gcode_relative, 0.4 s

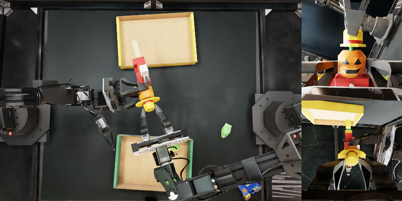R 21 5 233, 91 28 -32, -28 96 3, 28. L 72 18 214, 3 -100 5, -34 -6 -94, 42. Camera 1 3 847, 7 0 -100, 1 -100 0

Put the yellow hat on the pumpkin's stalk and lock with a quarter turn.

T1 G91 G1 X7.3 Y1.5 Z-2.5 A0.0 B0.0 C0.0 S17.5
T2 G91 G1 X0.6 Y0.2 Z0.1 A0.0 B0.0 C0.0 S30.2
